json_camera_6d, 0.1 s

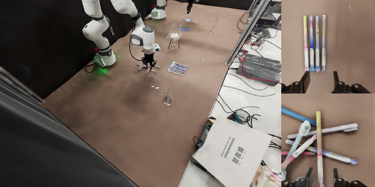R 77 -232 1137, 7 57 82, 88 35 -33, 36. L 589 -1001 1563, 8 59 81, -52 71 -47, 44. Camera 840, -8 -59 -81
{"right": {"position": [0.077, -0.232, 1.137], "rotation": [0.475, -0.740, 0.476, 0.877, 0.353, -0.327], "gripper": 0.036}, "left": {"position": [0.589, -1.001, 1.563], "rotation": [0.848, 0.383, -0.367, -0.523, 0.714, -0.465], "gripper": 0.044}}

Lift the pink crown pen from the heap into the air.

{"right": {"position": [0.066, -0.231, 1.140], "rotation": [0.450, -0.743, 0.494, 0.889, 0.323, -0.324], "gripper": 0.036}, "left": {"position": [0.589, -1.001, 1.563], "rotation": [0.847, 0.382, -0.368, -0.524, 0.713, -0.465], "gripper": 0.044}}
